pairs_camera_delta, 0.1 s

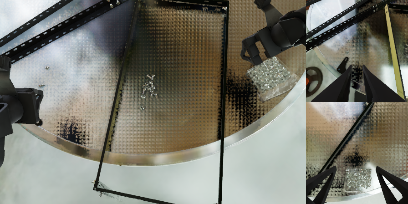R 278 -143 630, -12 7 99, 87 -47 14, 100. L -278 -17 568, 8 -33 94, 100 3 -8, 26. Camera 607, -5 -38 -92

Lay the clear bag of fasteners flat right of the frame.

R: position x=+3 y=+10 z=-36 rotation rx=+4.5 ry=-1.3 rz=+3.1 grip=+1 | L: position x=+0 y=+0 z=+0 grip=+2
